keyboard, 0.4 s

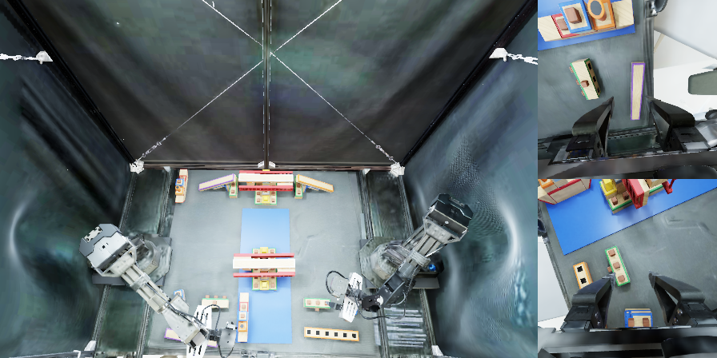R 224 1140 122, -57 81 18, 38 6 92, 53. L -210 1131 4, 0 100 0, -12 0 -99, 52. Camera 1233, 1 89 45, 100 -1 0

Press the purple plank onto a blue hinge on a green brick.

R> d21 f26 s20 i3 q14 j2 L> a49 f29 s12 e1
